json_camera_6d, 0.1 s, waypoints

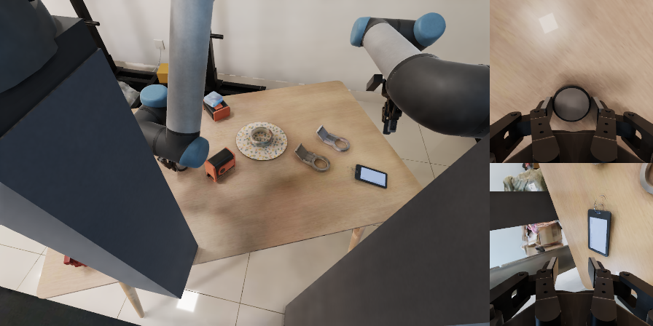R 470 -114 783, -14 99 1, 23 3 97, 38. L -227 -2 851, 0 59 81, 57 -67 49, 46. Camera 716, 0 -59 -80
{"right": {"position": [0.470, -0.114, 0.783], "rotation": [-0.964, -0.133, 0.228, 0.227, 0.025, 0.974], "gripper": 0.038}, "left": {"position": [-0.227, -0.002, 0.851], "rotation": [-0.825, -0.453, 0.338, 0.565, -0.667, 0.486], "gripper": 0.046}}

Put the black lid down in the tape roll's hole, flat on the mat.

{"right": {"position": [0.469, -0.113, 0.782], "rotation": [-0.963, -0.135, 0.232, 0.230, 0.029, 0.973], "gripper": 0.038}, "left": {"position": [-0.212, -0.043, 0.807], "rotation": [-0.818, -0.464, 0.340, 0.575, -0.660, 0.483], "gripper": 0.006}}
